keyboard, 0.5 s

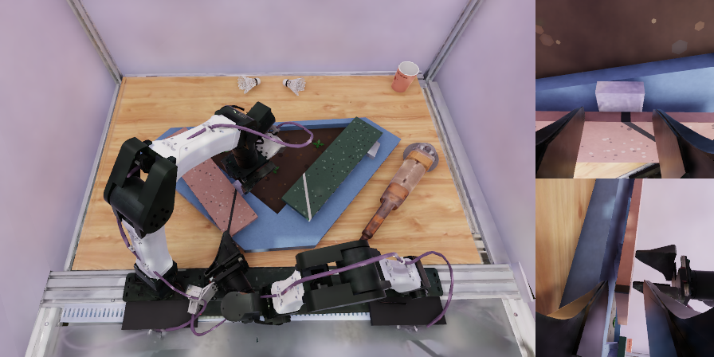R -105 779 223, -55 12 82, -8 -99 9, 32. L -71 761 391, 9 99 7, 62 0 -79, 62. Camera 838, 0 89 46, 100 0 0

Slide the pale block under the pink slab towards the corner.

R> d2 f2 w15 e2 x8 L> d1 f17 x1
